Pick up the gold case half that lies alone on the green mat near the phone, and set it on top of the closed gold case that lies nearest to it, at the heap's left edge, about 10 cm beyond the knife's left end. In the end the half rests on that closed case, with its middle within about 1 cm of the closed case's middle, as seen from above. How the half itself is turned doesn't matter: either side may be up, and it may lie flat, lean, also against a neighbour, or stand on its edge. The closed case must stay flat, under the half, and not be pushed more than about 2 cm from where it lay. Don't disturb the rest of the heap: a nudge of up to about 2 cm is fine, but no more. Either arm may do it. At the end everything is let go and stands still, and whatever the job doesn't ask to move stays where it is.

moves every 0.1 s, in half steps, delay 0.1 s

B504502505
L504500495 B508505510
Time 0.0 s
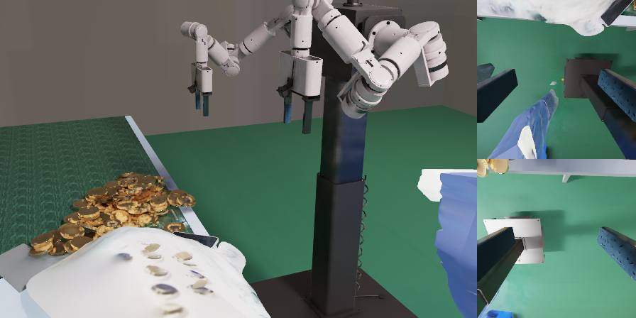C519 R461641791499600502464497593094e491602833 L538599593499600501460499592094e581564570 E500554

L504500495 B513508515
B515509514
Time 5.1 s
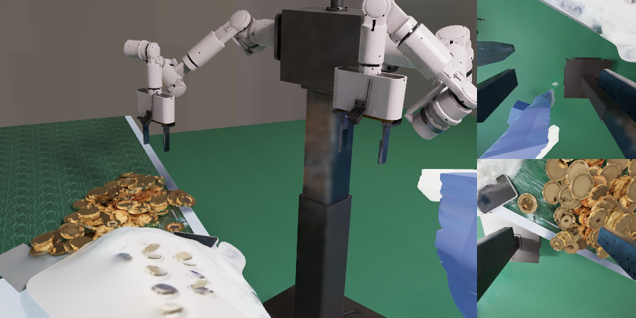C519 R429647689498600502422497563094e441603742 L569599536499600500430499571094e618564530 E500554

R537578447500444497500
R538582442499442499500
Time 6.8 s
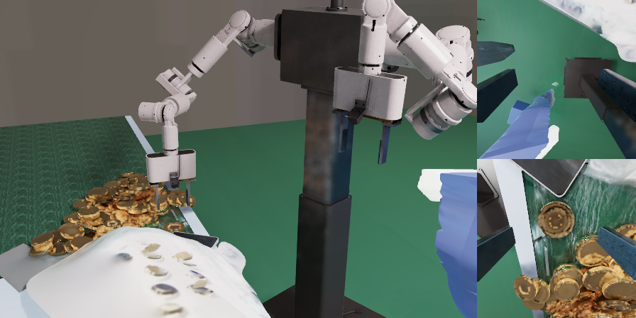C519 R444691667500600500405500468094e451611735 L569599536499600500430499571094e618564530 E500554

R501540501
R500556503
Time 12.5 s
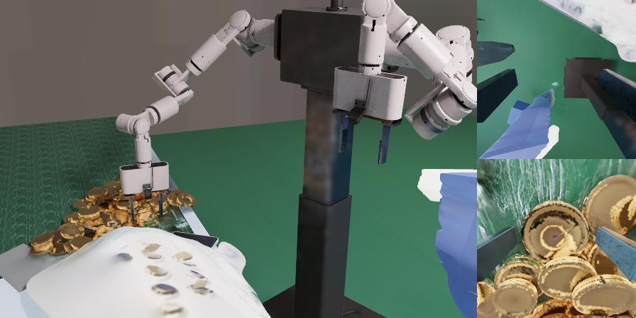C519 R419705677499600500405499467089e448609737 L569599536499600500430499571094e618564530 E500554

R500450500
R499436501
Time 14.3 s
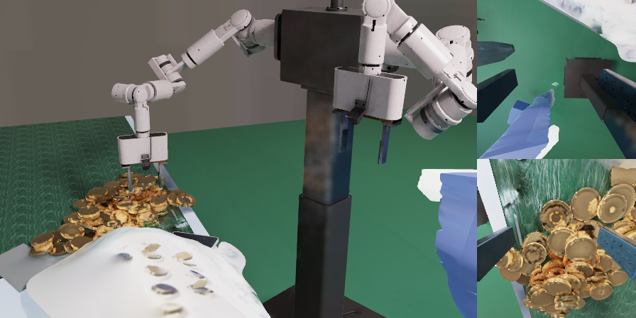C519 R419679677499600500405499467093e441602741 L569599536499600500430499571094e618564530 E500554

hold
hold
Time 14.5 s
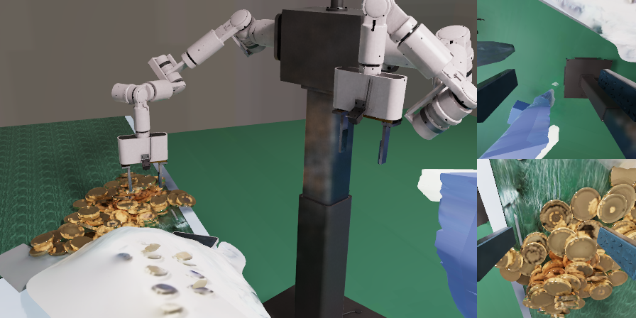C519 R419679677499600500405499467093e441602741 L569599536499600500430499571094e618564530 E500554

hold
hold
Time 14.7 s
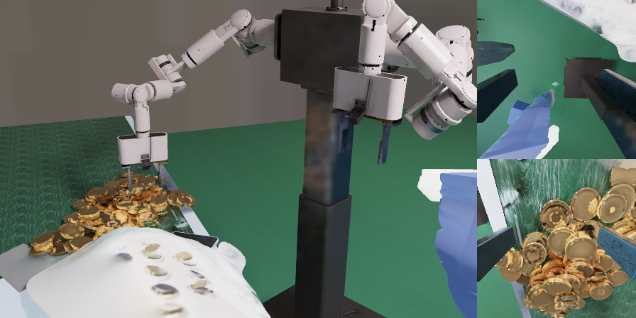C519 R419679677499600500405499467093e441602741 L569599536499600500430499571094e618564530 E500554

done
